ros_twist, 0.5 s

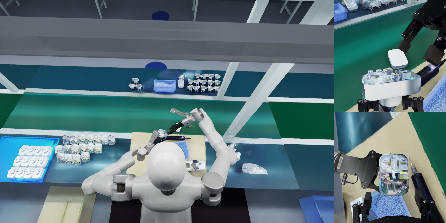R 452 -11 182, -20 74 -64, 82 -23 -52, 71. L 433 51 124, 76 -51 -40, -56 -83 1, 34. Camera -134 7 1383, 54 1 -84, 3 -100 1

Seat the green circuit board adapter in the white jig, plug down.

right_twist: {linear: {x: 0.009, y: 0.015, z: -0.001}, angular: {x: 0.00, y: 0.08, z: 0.02}}
right_gripper: {position: 0.071}
left_twist: {linear: {x: 0.005, y: -0.021, z: 0.003}, angular: {x: -0.07, y: -0.10, z: 0.02}}
left_gripper: {position: 0.019}
